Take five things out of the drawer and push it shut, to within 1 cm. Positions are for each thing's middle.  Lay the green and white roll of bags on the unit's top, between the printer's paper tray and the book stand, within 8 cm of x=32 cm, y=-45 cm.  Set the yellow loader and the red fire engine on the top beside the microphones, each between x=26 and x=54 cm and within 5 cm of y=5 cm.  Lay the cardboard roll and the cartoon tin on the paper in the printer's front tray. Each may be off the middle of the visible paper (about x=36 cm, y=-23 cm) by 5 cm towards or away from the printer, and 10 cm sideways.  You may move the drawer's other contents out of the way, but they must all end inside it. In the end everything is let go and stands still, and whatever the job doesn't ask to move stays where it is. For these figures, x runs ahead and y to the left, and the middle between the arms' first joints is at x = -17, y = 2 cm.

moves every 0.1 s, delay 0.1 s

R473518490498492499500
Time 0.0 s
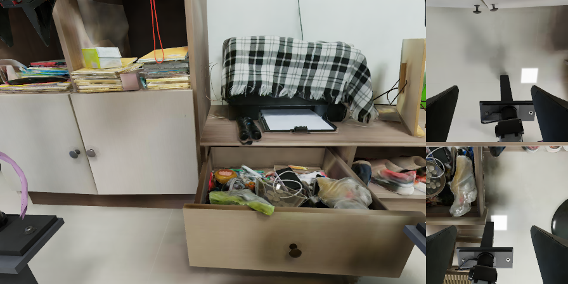C523 R621496374501588548600504491087 L397495388503590544600501492087

R445535480495484499500
R432543473495480498500
R436539474497481498500
R443539475498483497500
R445541477497484497500
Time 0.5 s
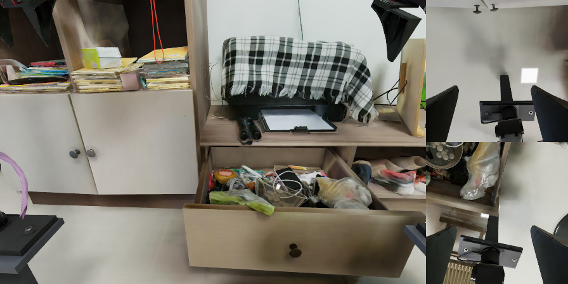C523 R597513366489592538598504518087 L397495388503590544600501492087

R445542477496484497500
R445541478497484498500
R444542478497484498495
R444543478496484498495
R444546478495484497500
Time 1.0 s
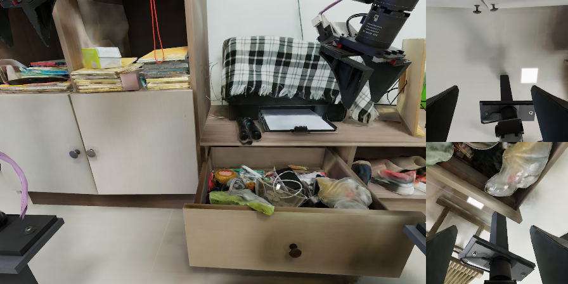C523 R571532357481594527588504547084 L397495388503590544600501492087

R444548478494483496500
R445548478495483496500
R444547479495482497500
R448547479495485497500
R450547480495486498500
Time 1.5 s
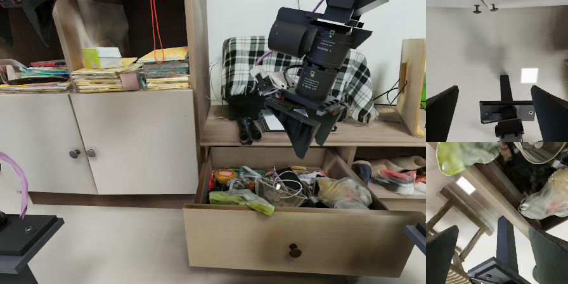C523 R546552348480597514572505570083 L397495388503590544600501492087

R458546486498491500500
R463544490499494502500
R474536495500498503500
R486532496500499502500
R495520496
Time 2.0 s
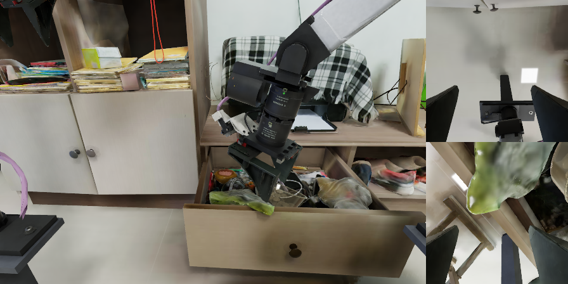C523 R530571345478597511563506577083 L397495388503590544600501492087

R498510496
R498504497
R498503498
R498503498
R498503498
R500503498
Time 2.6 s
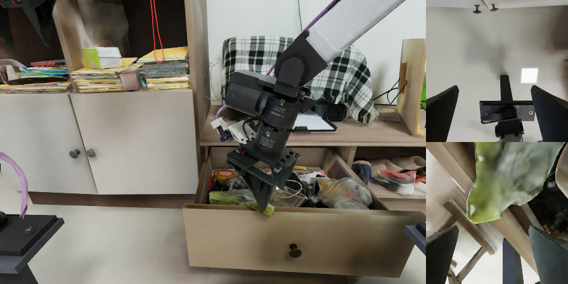C523 R529574344477597511563506577083 L397495388503590544600501492087

R500503498
R500502499
hold
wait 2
R499509498499500499500
R499518497
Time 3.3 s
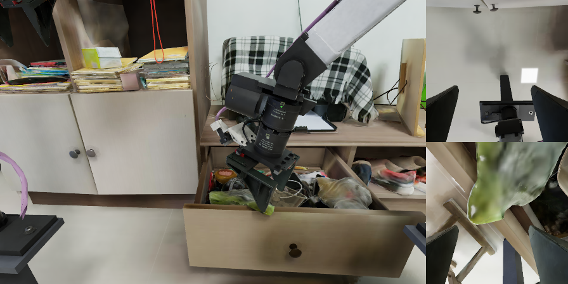C523 R529575344477597511563507577083 L397495388503590544600501492087

R499522497
R501520498
R499514501
R498509501500500501500
R499504501
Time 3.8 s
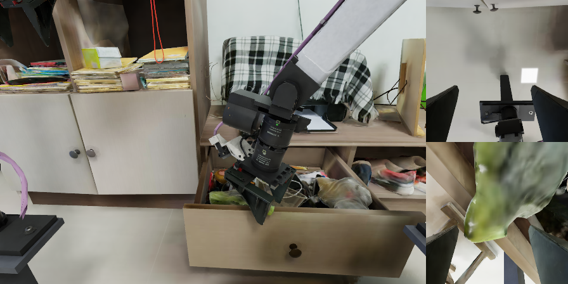C523 R528583343478597510563507578083 L397495388503590544600501492087

hold
R500500501500500500460
R500500501500500500460
R500500501501501500460
R500500501501501500460
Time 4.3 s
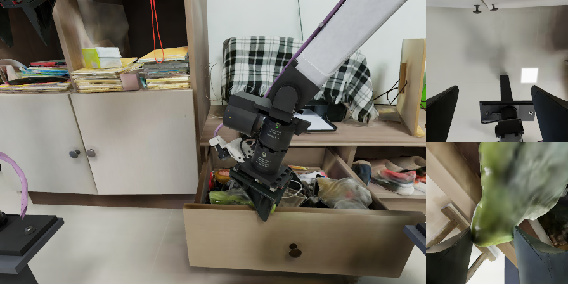C523 R528584343477597510563507577044 L397495388503590544600501492087

R500500501500500500460
R499499501500499500460
R499499501500499500462
R498499501500499500463
R498499501500499500463
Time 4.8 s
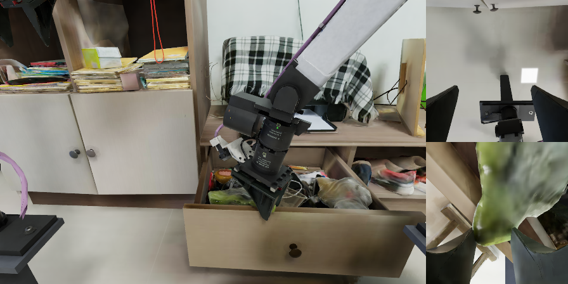C523 R528584343478597510564507577037 L397495388503590544600501492087

hold
R498499501
R498499501
R498499501
R498499501
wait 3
R488474506503500506490
R478448511505500510490
R480430512505500511490
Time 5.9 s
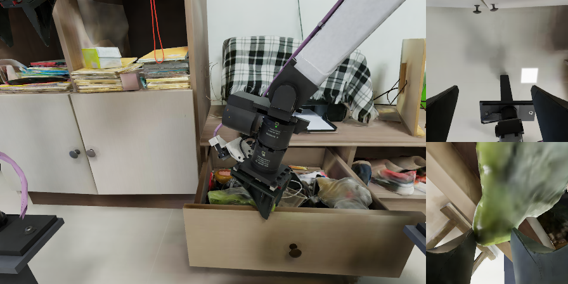C523 R528582344478597510563506577037 L397495388503590544600501492087

R485418512506500511490
R505421513506499506490
R522430514505498502490
R546452519505496500490
R560468524507494500490
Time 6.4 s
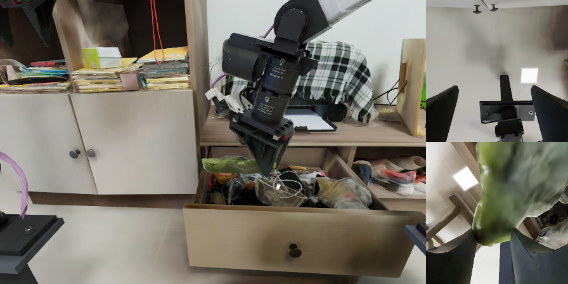C523 R529557346475596510559507580037 L397495388503590544600501492087

R570482528509492501490
R576492528509489500490
R575496531510488501490
R572496532511487503490
R570496531512486503490
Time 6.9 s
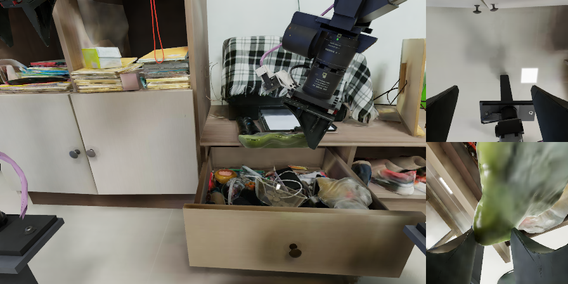C523 R556551360472595516554502584037 L397495388503590544600501492087

R569497529512485503490
R568500529512484502490
R567502528512483502490
R567504526512483501490
R566507525512482501490
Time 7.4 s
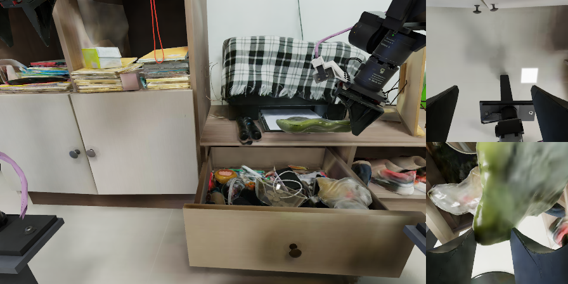C523 R587551376467591525545492589037 L397495388503590544600501492087

R566511524511482501490
R565510527512483501490
R566505530514484501490
R566504529514485501490
R564505526512486502490
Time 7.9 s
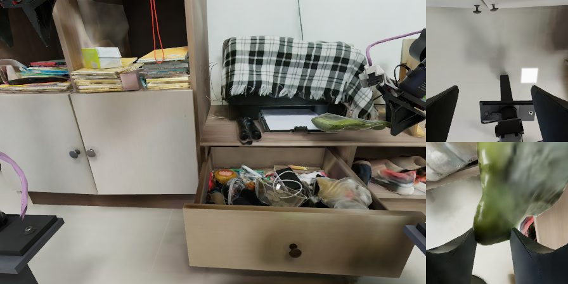C523 R618556387462587531533482593037 L397495388503590544600501492087

R562506525510488502490
R551508524508491502490
R541510523506494502490
R524514522504496502490
R514516522503498502490
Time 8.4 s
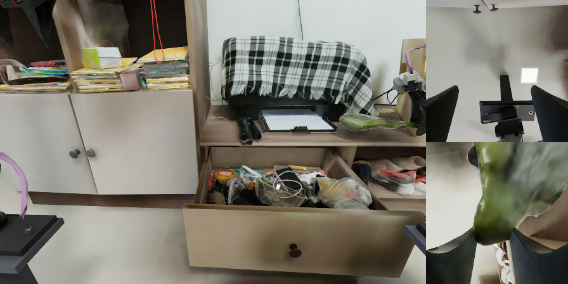C523 R643562398456583534524474594037 L397495388503590544600501492087

R505514514
R503511510502501501490
R500505505
R499503502
R498502499
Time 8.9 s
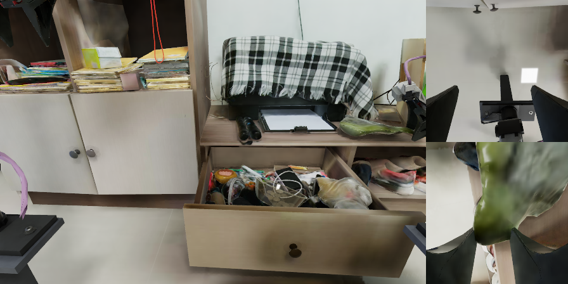C523 R646568403455583535521472594037 L397495388503590544600501492087

R498501498
R497501498
R497500498
R497500498500501501534
R497500498500502501534
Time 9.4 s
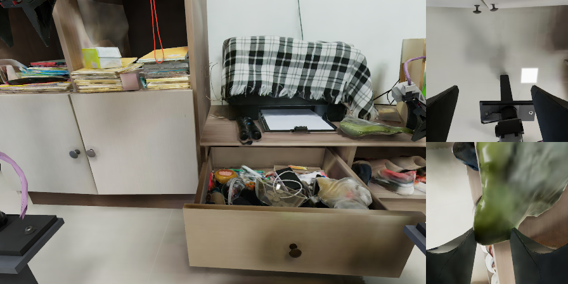C523 R646569404455582535521472594038 L397495388503590544600501492087

R497501497499502501529
R497501495
R498501495
R498500496
R499499497
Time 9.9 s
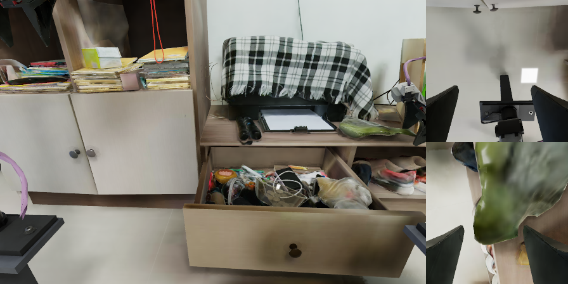C523 R646569403455582535522472593069 L397495388503590544600501492087

R500498499
R501496501
R501496501
R501496501
R502496501
R501496501
R501496501
R501497501
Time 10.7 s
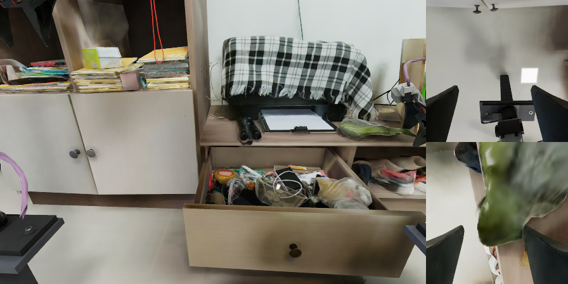C523 R645570403455582535523473593069 L397495388503590544600501492087

R501498500
hold
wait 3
R508478503503500498500 L529516492500511496494
R516456506507500496500 L558532483499522492495
R510442501505505497500 L573540477499528490492
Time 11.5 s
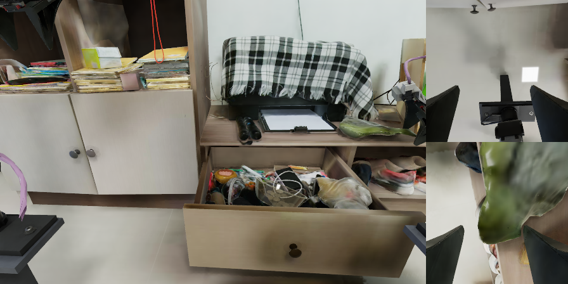C523 R645567402455582535523473593069 L401500388506591542599500487084

R505437494503510499500 L572536476501527489494
R477462480495516505500 L568534478502526489491
R457487474489521509500 L567536478500525489494
R443501468486527512500 L566537478499525489492
R439502469485531512500 L566538477498525489494
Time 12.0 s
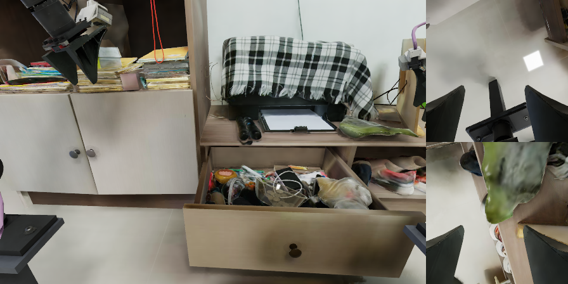C523 R638549396459581541537474589069 L430519381531589534586490450071

R442496470486536511500 L565537477498525489491
R443493471487538510500 L565537477498525489494
R442497471489540510500 L564539477497526490492
R442500472490542509500 L564544476496526491495
R441502473491544509500 L563544475496527491492
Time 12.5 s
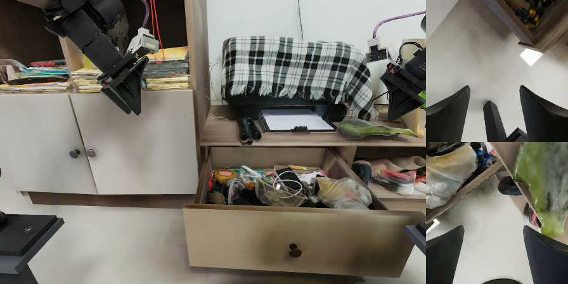C523 R611545385466582547568486572069 L457536376552583520561481423058

R442502476493546509500 L562543475496528492494
R445502478493543510500 L562542475497528492491
R449502481492540511500 L562543475498529491494
R472503491494531508500 L561542475498529491492
R492504498496523504500 L561542475498530491494
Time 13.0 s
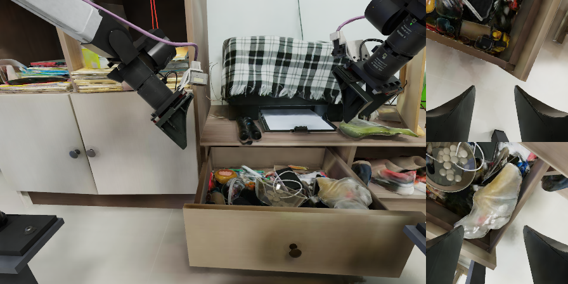C523 R582543374476582552591500542069 L484556369563577499528475407046

R505504502498515501500 L565537479499529489491
R505503503499509499500 L570530483501529486494
R504504502499505499500 L566529485500526487492
R503504502499503498500 L561532484500524489495
R502504501 L551537486500518491500
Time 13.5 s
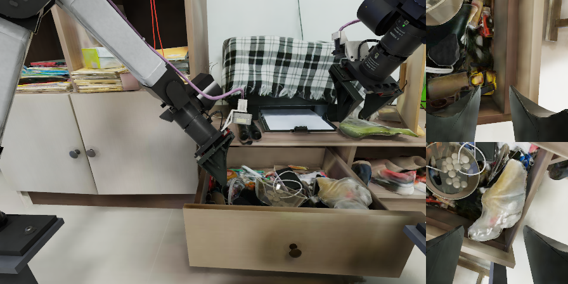C523 R582543374481582554596504527069 L509576362565572475494472404033

R501503501 L543540487500514493500
R500503501 L534540489500509494500
R500503501 L529540491500506494500
L523530493500504494500
L520522494500503495500
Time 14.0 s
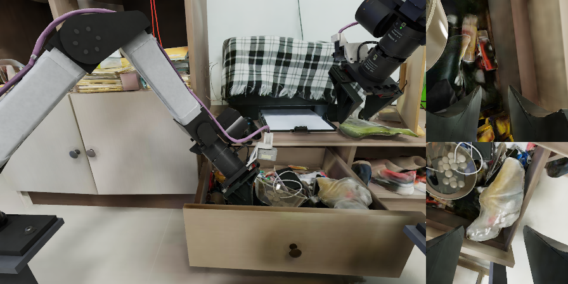C523 R582544374484583553597503526069 L523596359565568467480474406032

L515508496499503496500
L512499498499502496500
L510495498499502496500
L509495498499502497500
L508496498499502497500
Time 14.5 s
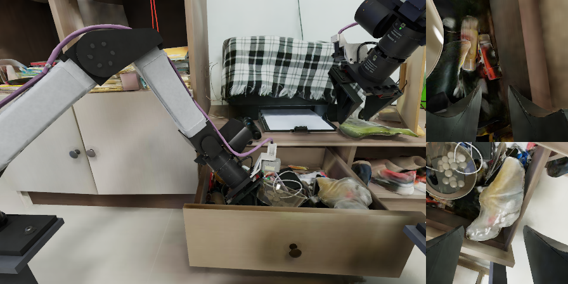C523 R582544374484583553597503526069 L525601358566568467478475406032

L508496498499502497500
L505498496
L503499497
L502500498
hold
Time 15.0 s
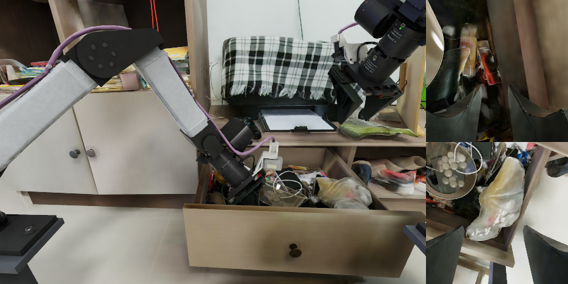C523 R582544374484583553597503526069 L527600358567566465476475406032

hold
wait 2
L505511497
L510521494
L507527492
L502526494499499503500
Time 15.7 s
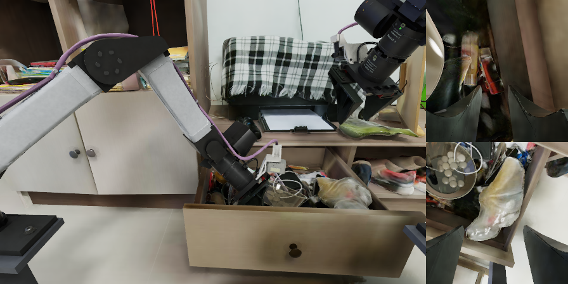C523 R582544374484583553597502526069 L530602357568564465475476406032

L500520497
L500516497
L500511497
L499508497
L499506497
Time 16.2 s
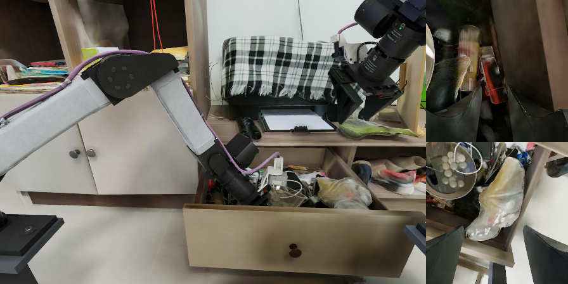C523 R582544374484583553597502526069 L531610356568565465476475406031

L499505497
L499504497501500501469
L499504498501500501469
L497504498500500501477
L497503501500499501477
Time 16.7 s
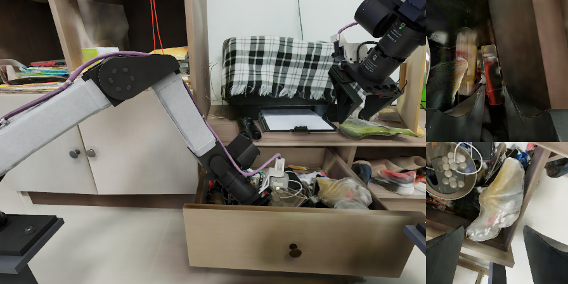C523 R582544374484583553597502526069 L531610356568565465475475407024

L497503500500499501477
L497503500
L497503500
L497503500
L497503500
L496503500
L496503500
L497503499
L497503499
L497503499
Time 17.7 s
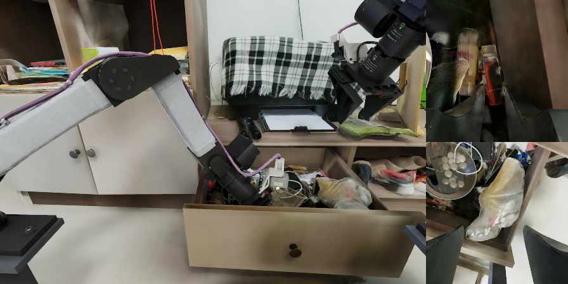C523 R582544374484583553597502526069 L531610356568564465475475406024

L497502500
L497502499
L497502499
L497502499
L500477506501499499490
L502451513503497498490
L499433516504493497490
L500418516506491494490
L500413516506486493490
L498412518506482493490
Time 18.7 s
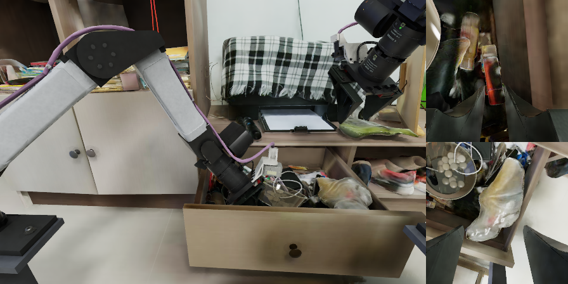C523 R582544374484583553597502526069 L524601357566569472484476404024

L496418525508476493490
L495425531510471493490
L495434537512465491490
L495438541514461489490
L492442542514458489490
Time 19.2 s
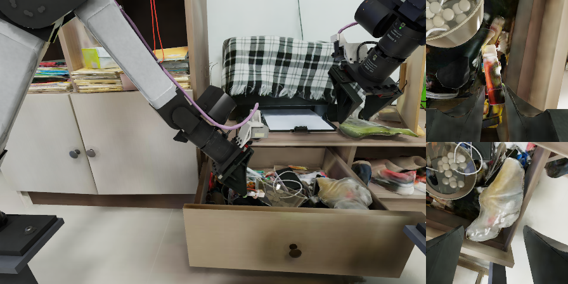C523 R582544374484583553597502526069 L517580364572570502516486402024

L490443542514457489490
L490442542514457489490
L490441543515457488490
L491440549516456487490
L492441554516456486490
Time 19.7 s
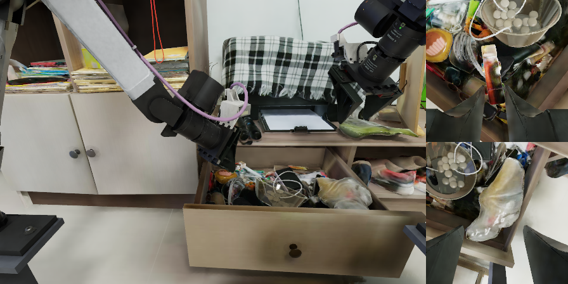C523 R582544374484583553597502526069 L509571376561564547561500421024

L492444561517455485490
L494443567518455485490
L492454571518457487490
L486469572516458490490
L484479575513464492490
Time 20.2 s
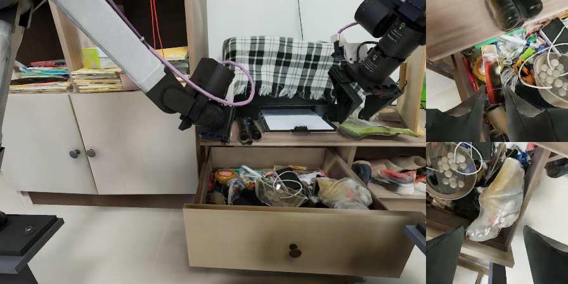C523 R582544374484583553597502526069 L506561394532547582592504461024

L488480576512470493490
L494483572509480494490
L498490567506488496490
L501493564504493497490
L504494563504497497490
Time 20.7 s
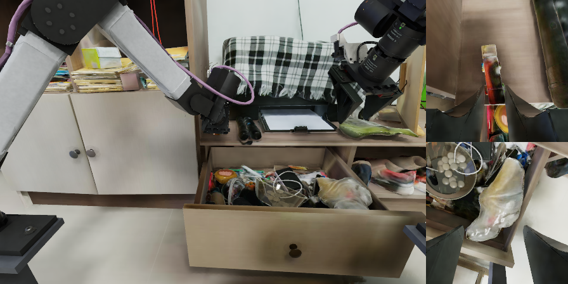C523 R582544374484583553597502526069 L501565420506540592600504492024

L508493556504499496490
L510492550504501496490
L510493535504502496490
L509496523503502497490
L507498514502502498490
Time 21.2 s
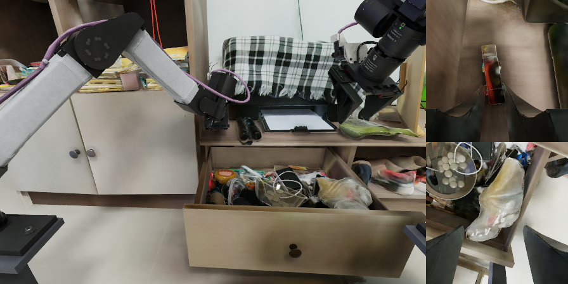C523 R582544374484583553597502526069 L502568438503537593600502496024

L506499511
L505499509
L504499509
L503499508
L503499508
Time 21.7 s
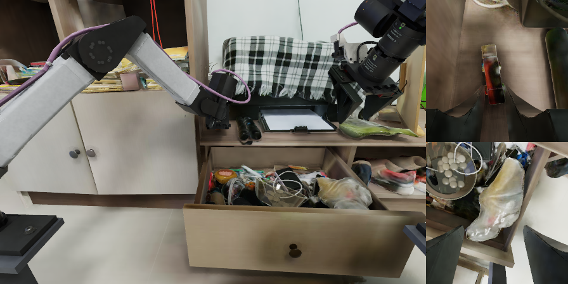C523 R582544374484583553597502526069 L503568439503536593600501496024

L503499508501502500517
L503499508501502500517
L502498506500502500514
L502497504
L502496503
L501497502
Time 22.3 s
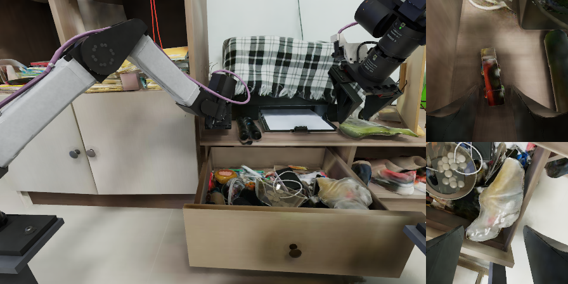C523 R582544374484583553597502526069 L503569441505536593600501494039

L500497501
L500497500
L500497500
L500497500
L500497500
L500497500
L501497500
L501497500
L501497500
L500497500
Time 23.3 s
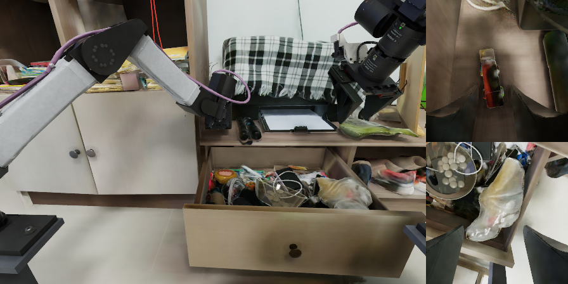C523 R582544374484583553597502526069 L503569441505536593600501494039

L500498500
L500498500
L500498500
L502476490502499497500
L503455479504498495500
L504446461504499495500
L509437449504500493500
R469513494492504504500 L511446436501504493500
R439525488484508508500 L506461430498506495500
R425533483480510509500 L496472428494507498500
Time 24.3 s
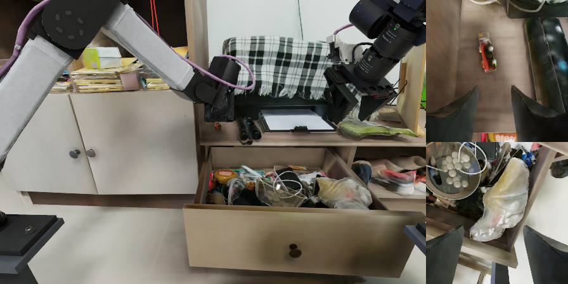C523 R576546374481585550596505527069 L505557424510538592599501489039

R430531483480514508500 L491476429493509499500
R434527485482515507500 L483474435493512499500
R433525486482514507500 L478472440493515499500
R433527484481513506500 L465476451493517501500
R432527482480512507500 L457481458494518503500
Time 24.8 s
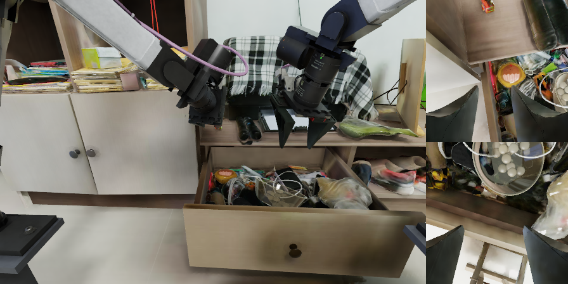C523 R546559368478593529597518516069 L496551397520551584596505474039

R434528481481511506500 L452486460494521505500
R437529481481510506500 L451489462494522506500
R445533482484509504500 L450490463494522507500
R451537482486507503500 L451490462494523507500
R459542483491506502500 L453492461495524507500
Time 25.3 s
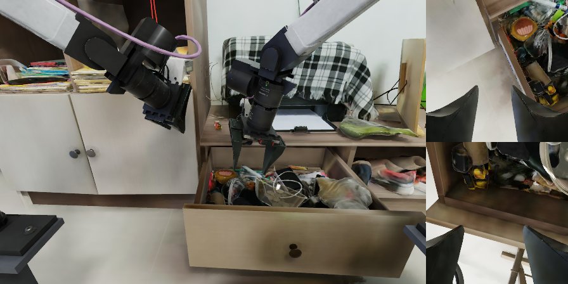C523 R519571363474596511597526502069 L474547382533563570587509451039

R464546485494504501500 L454493462495525506500
R472547486496503500500 L454498463494522508500
R476546488497502500500 L455503464493518510500
R483538491 L474504476496513506500
R488530494499501501500 L491503489499508501500
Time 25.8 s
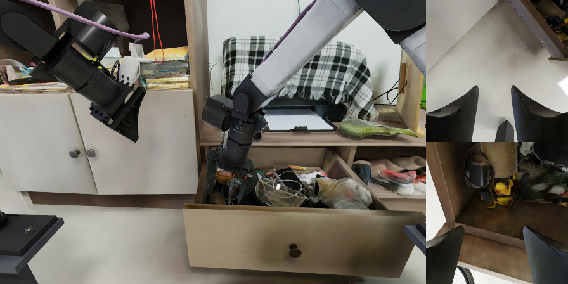C523 R505590359472596507596528499069 L452545368539575554571513431039

R493517496 L499502496500505500500
R498509496 L498503496
R501506495 L497502497
R501506495 L497502498
R501506495 L497502498
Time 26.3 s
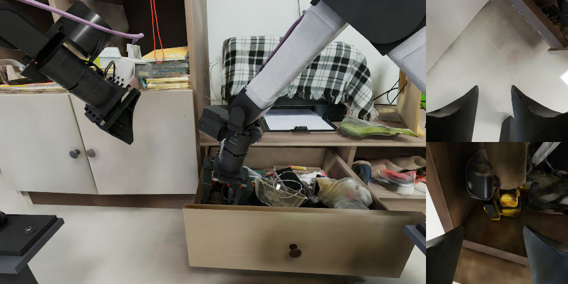C523 R503594359470595508595530498069 L451545366541576551567512427039

R501506495 L499501499
R502506495
R502505496
R502503498
R503502498
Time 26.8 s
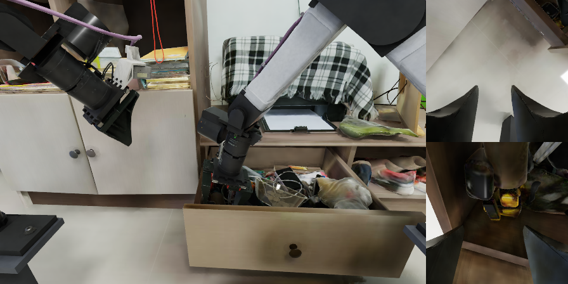C523 R502595358471595507595530498069 L451546366541576551567513427039

R502502498
R502502498
R502502499
R502502499
R502501499
R502501499
R502501499
R502501499
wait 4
R498510498500500499500
R496520495
R497526495
